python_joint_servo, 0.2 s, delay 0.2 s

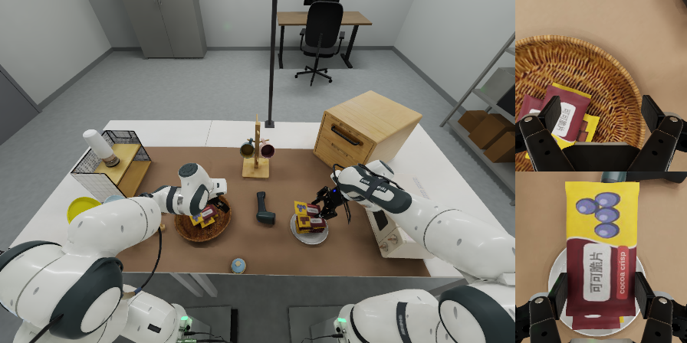R joints 10 -21 -5 -148 39 124 -105, 397 -231 141, -1 55 -83, 100 -1 -2, 66. L joints -21 -14 -2 -148 -13 146 26, 441 211 93, 15 -16 -98, -61 -79 3, 87. Camera -81 17 964, 65 1 -76, 1 -100 -1
right.servo_j([0.168, -0.369, -0.087, -2.589, 0.678, 2.164, -1.826])
right.gripper.move(0.066)
left.servo_j([-0.369, -0.239, -0.039, -2.589, -0.226, 2.552, 0.451])
left.gripper.move(0.087)

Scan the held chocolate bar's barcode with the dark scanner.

right.servo_j([0.204, -0.387, -0.162, -2.602, 0.887, 2.128, -1.964])
right.gripper.move(0.026)
left.servo_j([-0.353, -0.077, -0.170, -2.365, -0.064, 2.417, -0.053])
left.gripper.move(0.088)
